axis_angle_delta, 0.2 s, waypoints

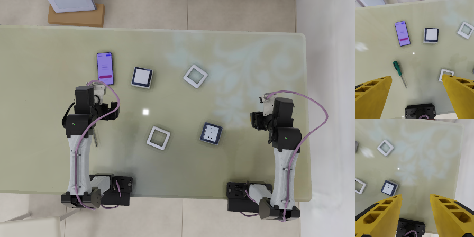R 308 -297 271, 41 8 -91, 18 -98 0, 52. L 317 315 260, 41 -4 -91, -6 -100 2, 94. Camera 133 14 1422, 12 1 -99, 5 -100 0

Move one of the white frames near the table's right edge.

right position: 2.7 3.0 -2.1; rotation: 0.00 -0.11 0.99 4.6; gripper: 5.2
left position: 3.4 -1.6 -2.3; rotation: -0.22 -0.93 0.31 1.7
